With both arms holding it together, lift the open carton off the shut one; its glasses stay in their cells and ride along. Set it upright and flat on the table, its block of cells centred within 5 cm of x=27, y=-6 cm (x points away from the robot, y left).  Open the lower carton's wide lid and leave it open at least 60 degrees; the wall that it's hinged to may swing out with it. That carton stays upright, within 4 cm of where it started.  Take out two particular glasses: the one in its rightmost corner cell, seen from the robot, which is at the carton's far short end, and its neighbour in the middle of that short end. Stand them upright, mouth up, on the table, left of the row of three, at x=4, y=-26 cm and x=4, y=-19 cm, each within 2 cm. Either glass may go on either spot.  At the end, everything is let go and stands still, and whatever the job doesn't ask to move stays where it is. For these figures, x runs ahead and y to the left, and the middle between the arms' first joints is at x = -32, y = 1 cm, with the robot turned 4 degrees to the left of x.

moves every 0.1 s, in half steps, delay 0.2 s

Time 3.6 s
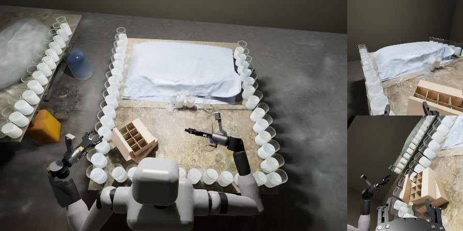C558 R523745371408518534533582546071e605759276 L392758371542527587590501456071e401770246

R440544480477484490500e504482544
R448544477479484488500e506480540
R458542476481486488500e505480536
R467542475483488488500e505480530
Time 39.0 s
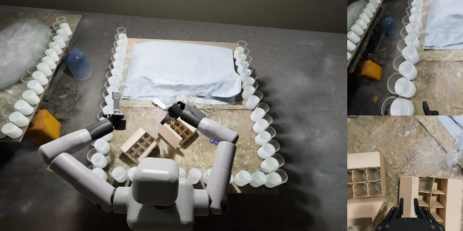C558 R490782406474594525570500571021e569709340 L406762406459572556591536521070e382690314

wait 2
R485516491496500498500e484506505
R453558466489500493500e449518515
R417604430484498483500e410534521
R398626401482494480500e385546519
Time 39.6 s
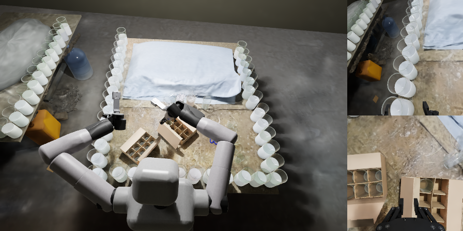C558 R487784405475594523570501571021e565709341 L406762406459572556591536521070e382690314

R404612399482492482500e390544508
R439576427489496485500e422532501
R473536466495498492500e464516499
R493510493
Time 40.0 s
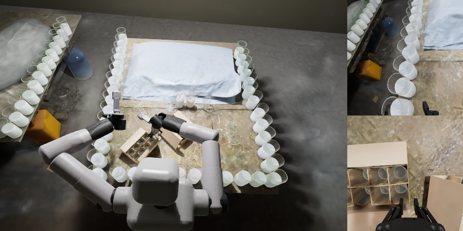C558 R471804388487598512569501573021e548716344 L406762406459572556591536521070e382690314

R502504502
hold
hold
hold
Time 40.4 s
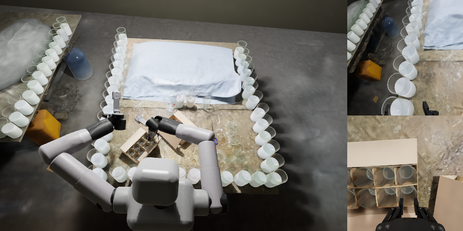C558 R468807386489599510568500573021e544718344 L406762406459572556591536521070e382690314

hold
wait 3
R500512500500500500480
R500524500500500500480
R498530496500500500489
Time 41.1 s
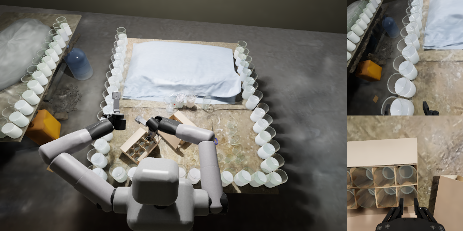C558 R469807386489599510568500573016e544718344 L406762406459572556591536521070e382690314

R497530494
R498530496
R498532496
R498532496e488504499
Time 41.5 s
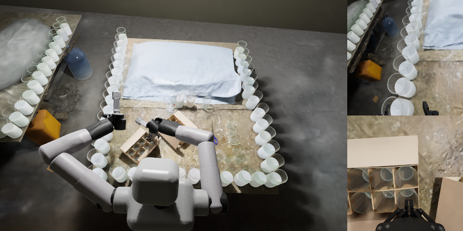C558 R469813386489599511568500573000e543721344 L406762406459572556591536521070e382690314

R498528496e488500499
R500518500
R498512502
R498510498500500500535
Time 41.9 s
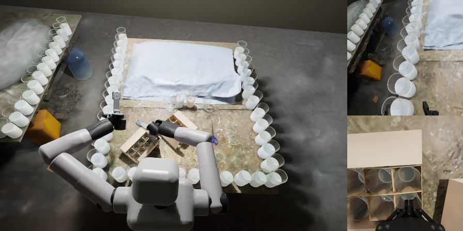C558 R469819385489599510568500573000e541723344 L406762406459572556591536521070e382690314

R498504498500500500535
R498500498500500500528
R502502500500500500518
R502502500500500500517
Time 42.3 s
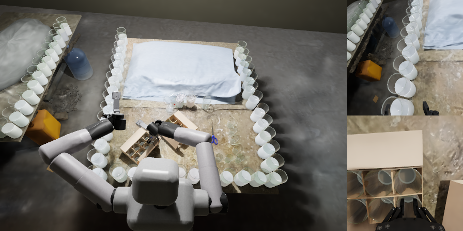C558 R468820385488599510569500573018e541723343 L406762406459572556591536521070e382690314

R502502500500500500518
R502490500500500500517
R502478500500500500517
R500468500500500500517
R498462502500500500517
R496462502500500500517
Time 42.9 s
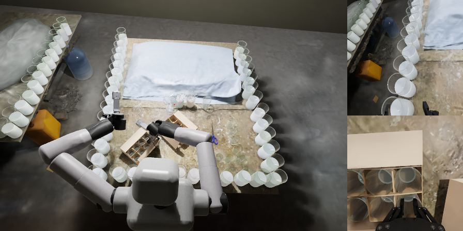C558 R469818385489599510569500573018e541722344 L406762406459572556591536521070e382690314

R496460504500500502517
R496462502502498502517
R498462504502500500517
R496462500500500500517
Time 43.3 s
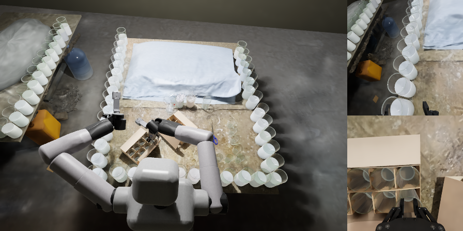C558 R469812385489599510569500573018e542719344 L406762406459572556591536521070e382690314

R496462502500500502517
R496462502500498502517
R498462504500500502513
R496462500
